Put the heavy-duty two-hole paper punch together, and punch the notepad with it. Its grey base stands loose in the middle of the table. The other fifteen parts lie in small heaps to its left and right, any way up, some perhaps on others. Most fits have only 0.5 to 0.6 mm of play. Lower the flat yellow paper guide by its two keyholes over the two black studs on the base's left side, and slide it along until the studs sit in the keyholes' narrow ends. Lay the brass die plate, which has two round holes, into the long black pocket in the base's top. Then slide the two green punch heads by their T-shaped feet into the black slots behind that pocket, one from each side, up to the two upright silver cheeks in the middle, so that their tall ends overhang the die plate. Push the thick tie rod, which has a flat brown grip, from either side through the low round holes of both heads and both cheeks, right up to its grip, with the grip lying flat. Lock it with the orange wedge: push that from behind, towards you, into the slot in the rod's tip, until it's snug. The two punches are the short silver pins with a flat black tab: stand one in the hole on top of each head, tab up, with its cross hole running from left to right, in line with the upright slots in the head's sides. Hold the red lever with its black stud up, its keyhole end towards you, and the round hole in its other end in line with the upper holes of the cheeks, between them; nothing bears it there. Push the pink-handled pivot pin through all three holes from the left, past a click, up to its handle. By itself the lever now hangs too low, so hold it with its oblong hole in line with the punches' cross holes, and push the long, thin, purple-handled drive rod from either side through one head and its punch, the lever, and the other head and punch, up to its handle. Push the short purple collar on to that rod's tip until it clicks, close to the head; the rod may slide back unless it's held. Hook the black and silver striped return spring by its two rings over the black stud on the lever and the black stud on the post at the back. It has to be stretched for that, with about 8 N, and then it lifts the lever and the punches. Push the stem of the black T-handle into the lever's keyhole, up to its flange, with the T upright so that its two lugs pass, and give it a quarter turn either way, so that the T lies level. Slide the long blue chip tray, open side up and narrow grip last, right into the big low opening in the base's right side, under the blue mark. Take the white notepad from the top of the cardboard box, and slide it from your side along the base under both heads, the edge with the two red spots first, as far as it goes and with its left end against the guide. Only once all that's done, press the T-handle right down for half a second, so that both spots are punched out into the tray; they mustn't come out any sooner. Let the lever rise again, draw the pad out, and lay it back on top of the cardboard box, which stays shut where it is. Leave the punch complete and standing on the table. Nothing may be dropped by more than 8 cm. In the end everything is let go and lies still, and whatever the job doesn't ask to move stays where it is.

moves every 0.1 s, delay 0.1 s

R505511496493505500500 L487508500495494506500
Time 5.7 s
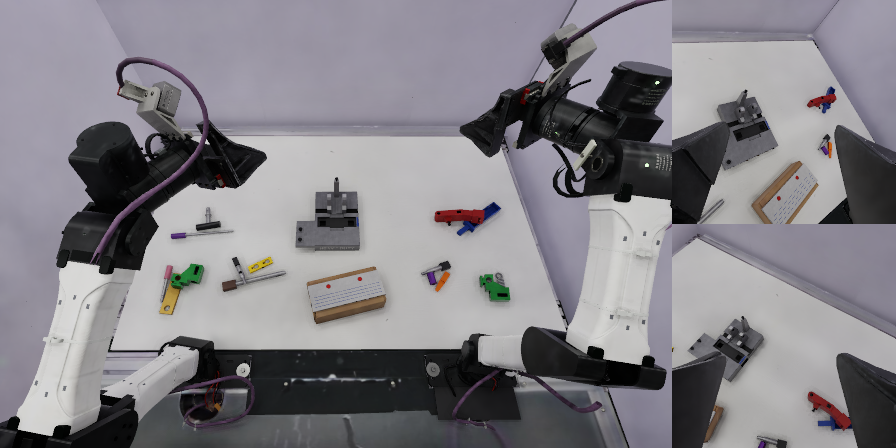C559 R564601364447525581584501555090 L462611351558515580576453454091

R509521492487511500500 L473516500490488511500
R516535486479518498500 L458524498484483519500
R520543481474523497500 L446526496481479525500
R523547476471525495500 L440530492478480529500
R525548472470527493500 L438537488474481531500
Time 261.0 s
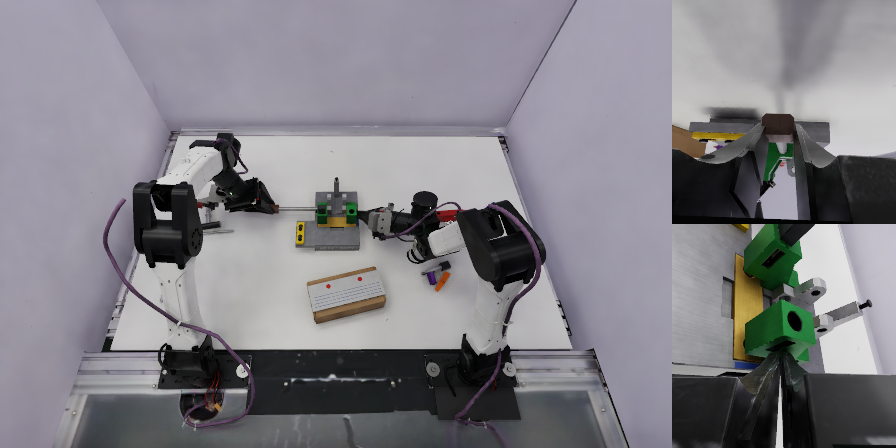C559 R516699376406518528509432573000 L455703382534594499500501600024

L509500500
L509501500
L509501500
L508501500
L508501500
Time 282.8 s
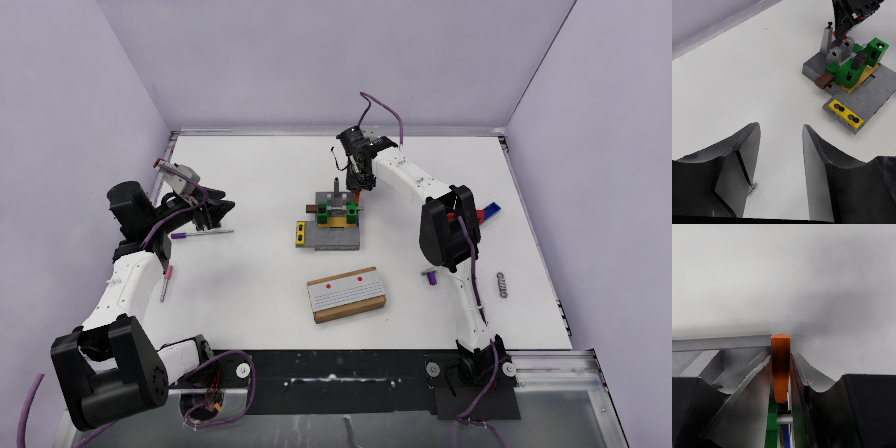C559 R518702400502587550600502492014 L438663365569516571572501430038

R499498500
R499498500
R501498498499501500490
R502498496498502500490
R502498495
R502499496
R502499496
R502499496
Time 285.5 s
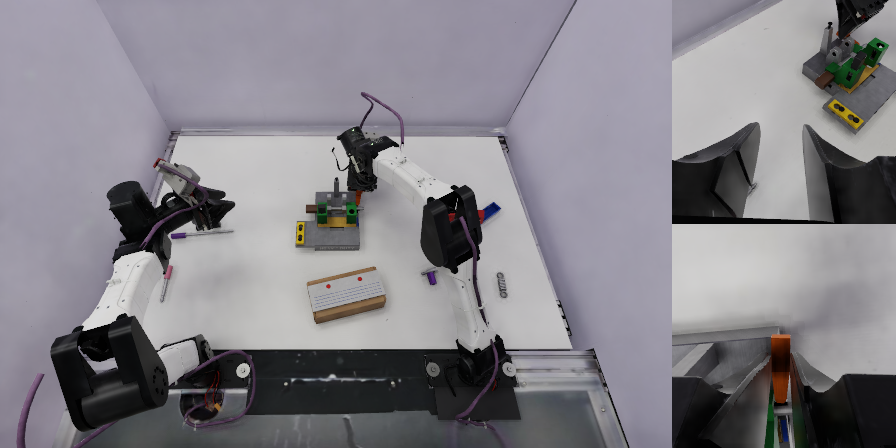C559 R519701398503588548599502490014 L438663365569516571572501430038

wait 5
R499501500
hold
R499501500501499500490
hold
hold
R498499501
R498497502
R499498501
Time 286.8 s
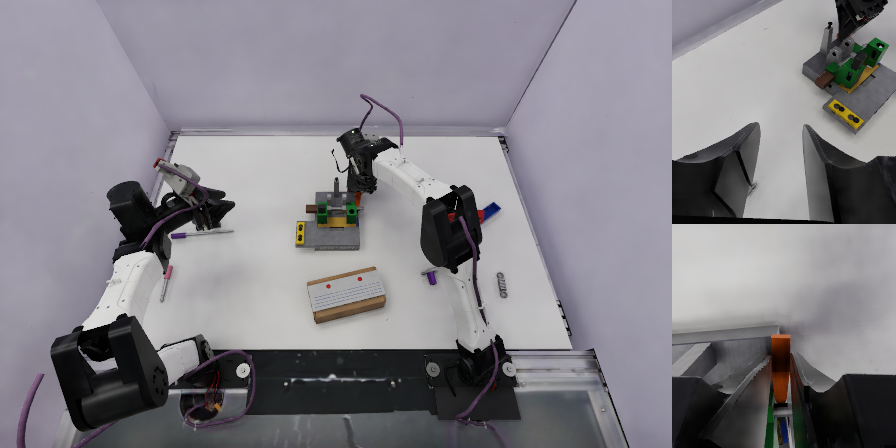C559 R518702398503588548599502490014 L438663365569516571572501430038

R500498500501499501490
hold
hold
hold
hold
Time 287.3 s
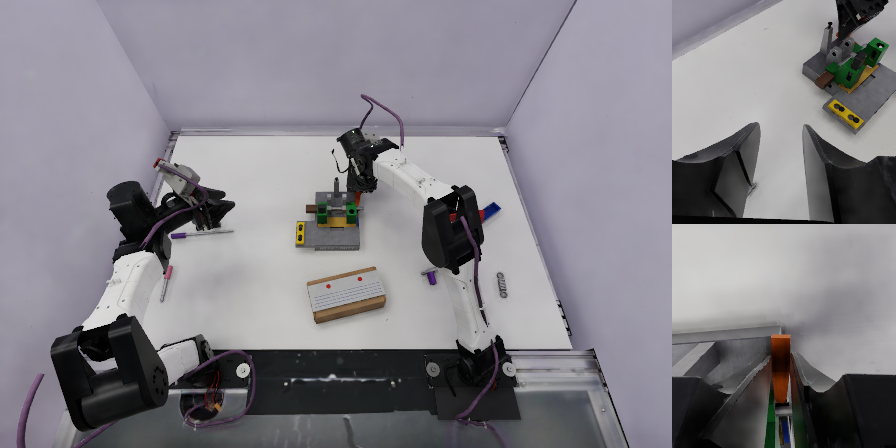C559 R518702398502587549599503490014 L438663365569516571572501430038

hold
hold
R502501500
R503500500
R502500500
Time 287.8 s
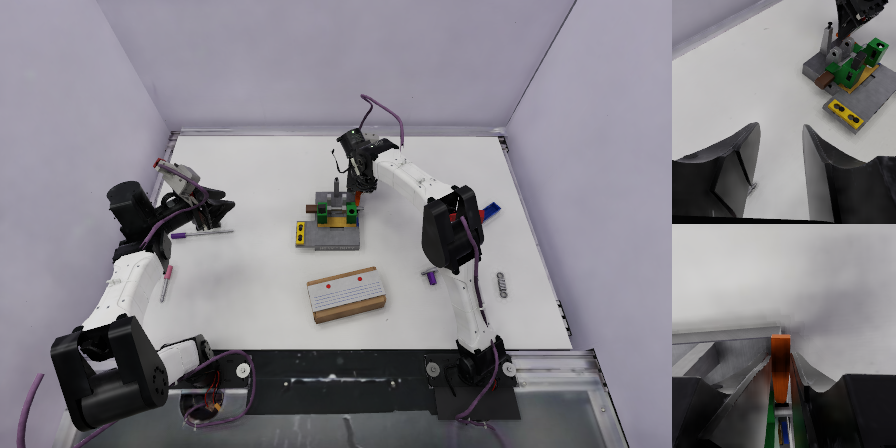C559 R518702398502587549600502491014 L438663365569516571572502430038

hold
R499499499
R498499498
R498499498
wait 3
R499500498
R499500498
R499500498
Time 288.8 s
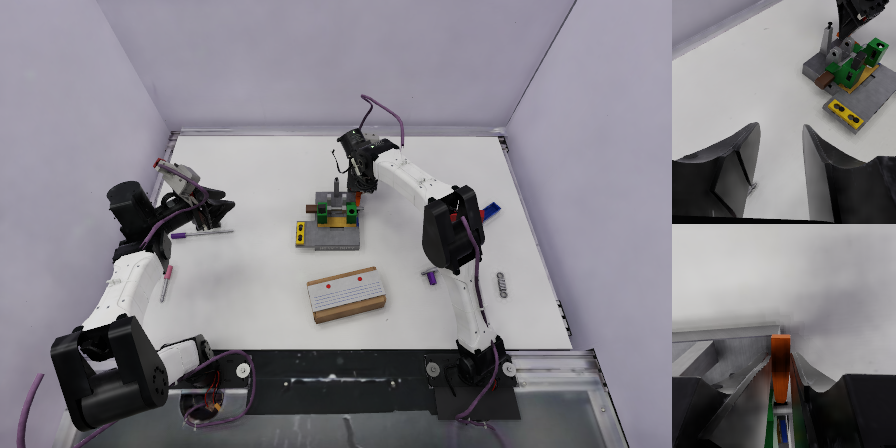C559 R519702397502587549600502491014 L438663365569516571572502430038

hold
hold
R499501498
R499501498
hold
hold
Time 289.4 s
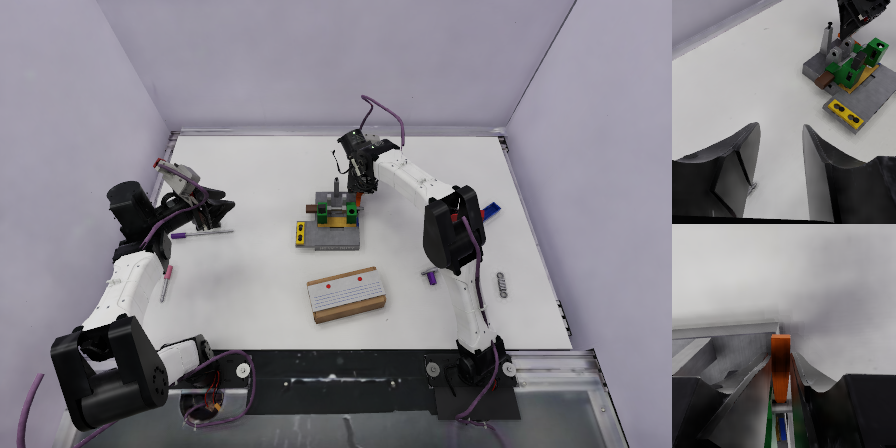C559 R519702397502587549600502491014 L438663365569516571572502430038

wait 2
R499499499
R499500497
R500500496
R499500495
R499499496
R499500497
